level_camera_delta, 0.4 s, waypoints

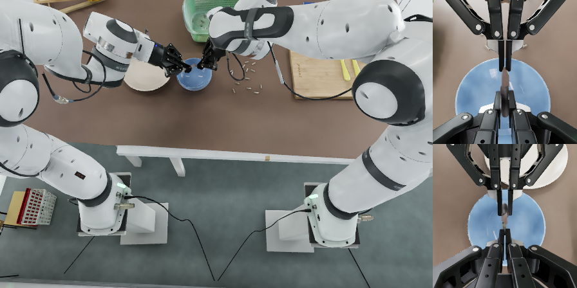R -55 822 624, -55 83 -2, -4 0 100, 4. L -105 835 622, 76 65 3, 4 0 -100, 11. Camera 923, 0 93 37, 100 0 0

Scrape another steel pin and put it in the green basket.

R496496500500501501496 L500500500501500500489
